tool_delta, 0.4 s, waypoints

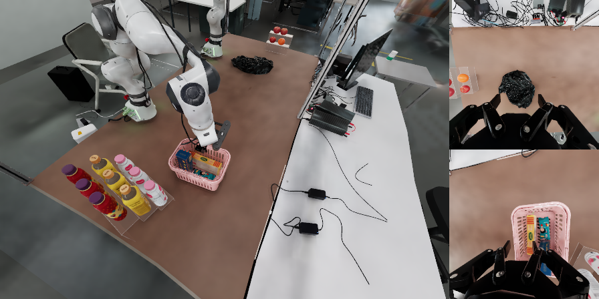R -40 633 494, 9 96 26, -39 27 -88, 58. L 477 380 1599, -2 100 -1, -46 -2 -89, 91. Camera 879, 5 80 59, 100 -6 0

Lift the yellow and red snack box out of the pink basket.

R518535638503502497501
